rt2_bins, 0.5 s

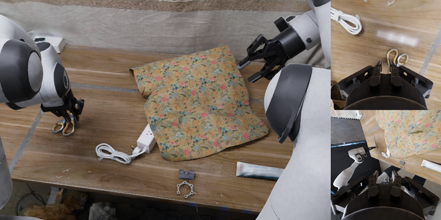R 546 -242 353, -28 74 -62, -14 -67 -73, 45. L 542 345 58, 2 -7 -100, -20 98 -8, 21. Camera -157 -96 953, 66 9 -75, 13 -99 0

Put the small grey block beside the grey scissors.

0 128 128 128 128 128 128 120 102 79 144 130 128 122 191
